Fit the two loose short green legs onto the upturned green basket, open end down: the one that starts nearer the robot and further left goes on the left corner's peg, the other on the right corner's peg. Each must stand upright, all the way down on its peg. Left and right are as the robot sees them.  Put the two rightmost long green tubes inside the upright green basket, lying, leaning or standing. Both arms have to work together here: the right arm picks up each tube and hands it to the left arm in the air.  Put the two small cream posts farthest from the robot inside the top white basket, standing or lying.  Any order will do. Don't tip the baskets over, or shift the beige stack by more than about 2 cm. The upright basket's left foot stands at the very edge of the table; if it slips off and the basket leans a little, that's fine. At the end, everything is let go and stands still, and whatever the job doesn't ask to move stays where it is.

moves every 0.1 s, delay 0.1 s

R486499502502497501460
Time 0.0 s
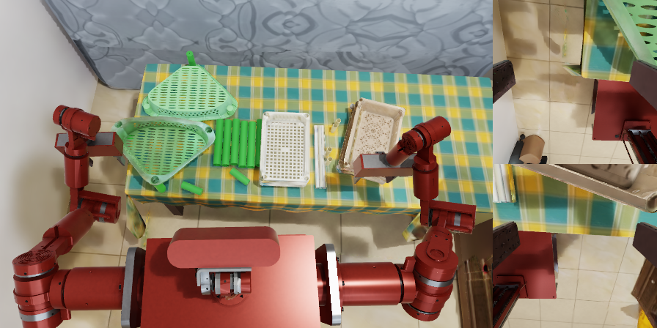C570 R590781337500600501600500502094e618754303 L383783352500600496600501503094e381755310

R471498504504493503460 L498499501
R455498507506489505460 L498499501
R443497509507487506478e479500515 L498499501
R437496509508485506491e478498516
R438496509508485505500
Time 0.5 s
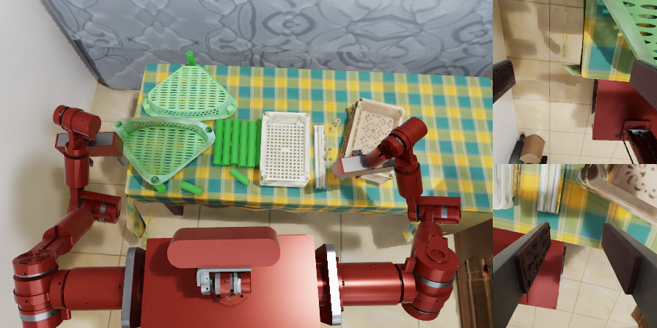C570 R566780341491599512597506522040e609755308 L383783352500600496600501503094e381755310

R438496509508485506500
R438496509508485506500
R437497507508485506500
R436498505508485506500
R436499503508485506500
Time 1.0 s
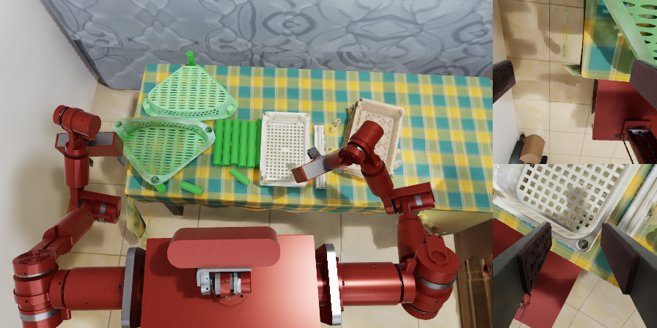C570 R532779345476594523587511549039e594756312 L383783352500600496600501503094e381755310

R437499502509485506500
R438500500509485506500
R438502498508485506500
R438503497508485506500
R437503496508485506500
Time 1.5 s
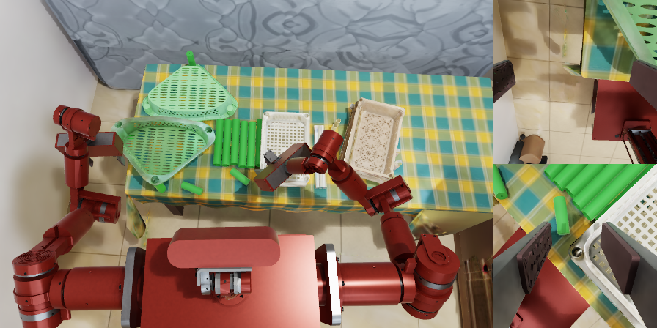C570 R499779346458586529568508573039e580757312 L383783352500600496600501503094e381755310

R437503494508485506500
R437503494508485507500
R438505493508486506500
R439506493508486505500
R445516493506489504500
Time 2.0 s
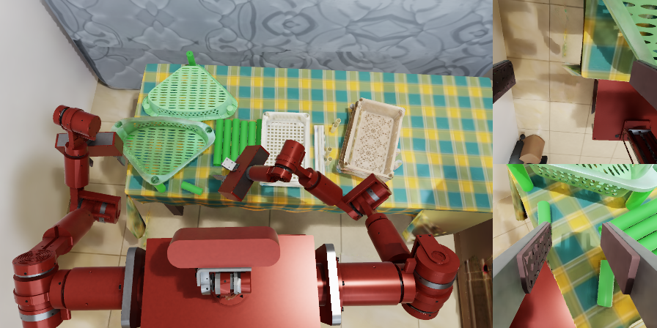C570 R465782343441576528545501589039e568758309 L383783352500600496600501503094e381755310

R451526494504493503500
R461530494501496502500
R470532494
R479524495
R486516496
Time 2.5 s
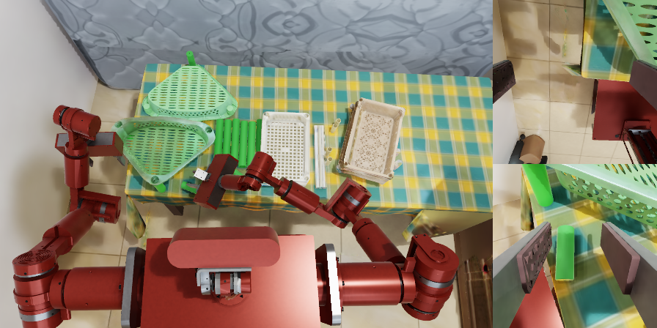C570 R447798341438573527539499592039e559759305 L383783352500600496600501503094e381755310

R493507498
R498501498
R499499498
R499499498
R499500498
R499499498
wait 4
R496509500
R491518499
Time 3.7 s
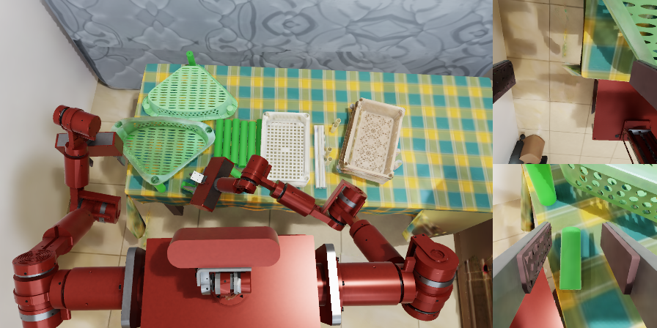C570 R444801341437573527539499592039e556760302 L383783352500600496600501503094e381755310

R491521499500499501500
R492519499
R494517500e492505487
R495515501e491504487
R496512501
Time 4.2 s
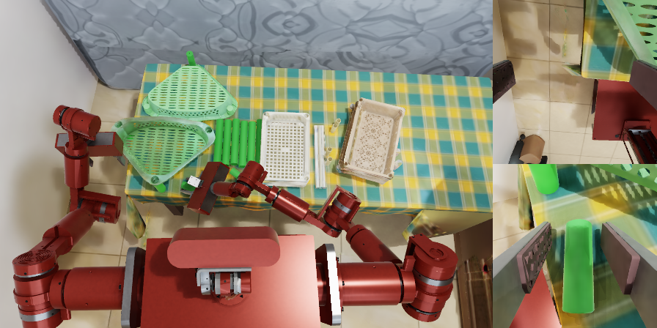C570 R440811341437573526537499593039e553761299 L383783352500600496600501503094e381755310

R496511501
R498506501
hold
hold
hold
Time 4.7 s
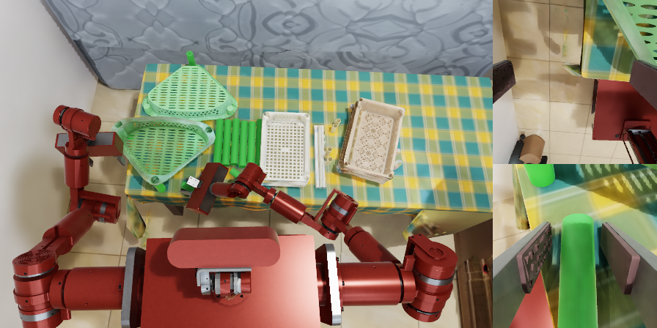C570 R440814342437573526538499593039e552761297 L383783352500600496600501503094e381755310

R500500500500500500478 L508497505503504499460
R500500500500500500478 L517494510506508497460
R502486499500500500490 L524491515509511496466
R503472498500500500490 L528489518511513495484
R510465503496505502490 L532487520513514495493
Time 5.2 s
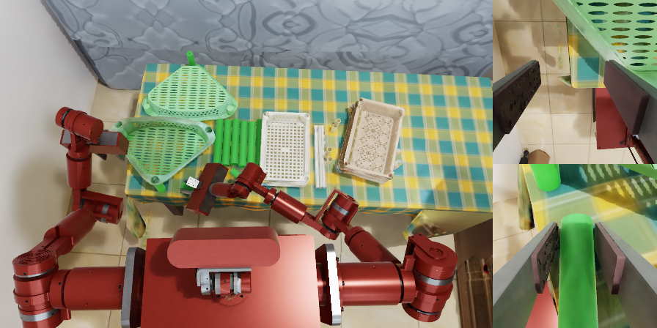C570 R439808339436572525537500593029e553761298 L392779358505599509599496489047e383755310

R517462508491510504490 L535486522514515495500
R529469517481519507490 L536486522513517494500
R538476524472527511490 L536486522513517494500
R544476528468532513490 L537485522514516494500
R547474529466534514490 L538485522514516494500
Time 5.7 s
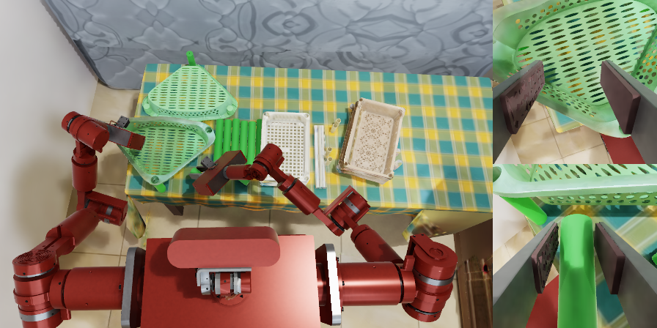C570 R456791350434572523567541562029e559761301 L411771371522593531590493457045e386755311

R548473529466534514490e520500509 L538487519513516494500
R548473529466534514490e520498511 L538488517512516494500
R538479529466533513490 L539490515510515494500
R528484527467532512490 L540491512509514495500
R511494525465532510490 L541492508508514495500
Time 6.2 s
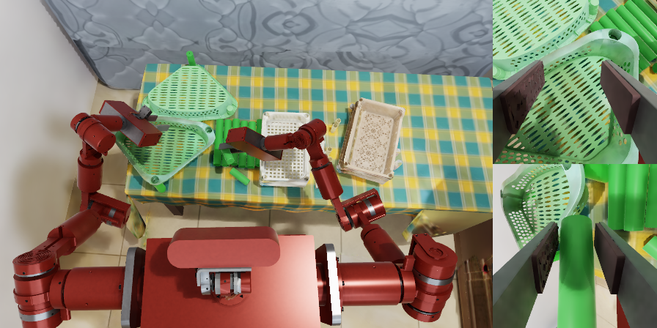C570 R478779366430569520564572474028e564760304 L432764380542581541573497431045e389756310

R497501524463533509490 L542493507507514495500
R492504523463532508490e487482516 L543495503505512496500
R492503523463532509490e491480518 L544496499503511496500
R493502522467530508490 L540498498502511497500
R494502519471525507490 L537498498502510497500
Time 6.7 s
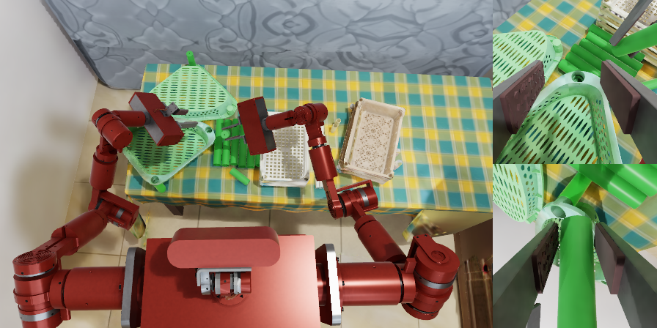C570 R476781379430570514515533407028e557752311 L455762381557574535555498416045e394755311

R495501516477520506490 L531498498502508497500e500495505
R496501513481517504490 L526498498502507498500e495494506
R497501508487512503490 L520499499501505499500
R498500506492507502490e505495507 L514500500500503499500
R499500503496504501490e506497506 L507499500
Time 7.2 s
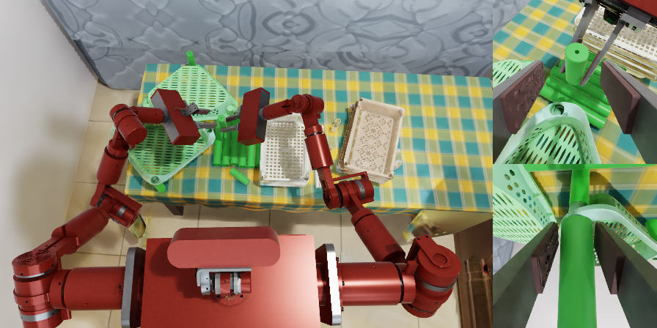C570 R473782384428569511486501401028e554746315 L468762381563571530545498410045e396753313

L502499500e495498502
Le494499502
hold
hold
hold
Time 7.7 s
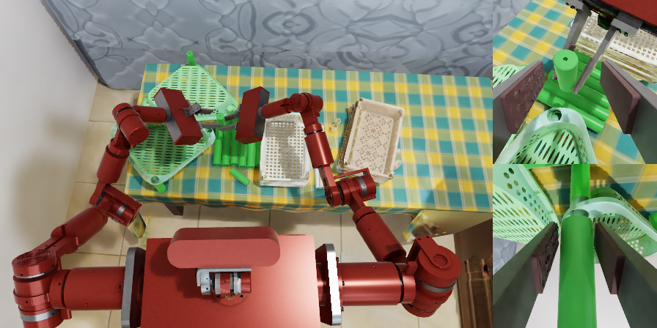C570 R473781385428569512485501401028e555745316 L469761380564571530543498410045e396752314

L506509505
L512518510
L512519510
L511516509e496498502
L507509505e493498503
L501503501
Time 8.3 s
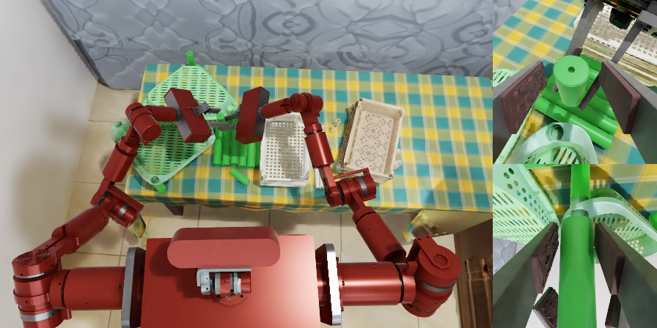C570 R473781385428569512485501401028e555745316 L475770385564571529543498410045e397753314

L500500500501500500472
L500500500500500500472
L500500500500500500487
L500500500500500500489
L500500500500500500489
L500500500500500500489
R500500500500500500516
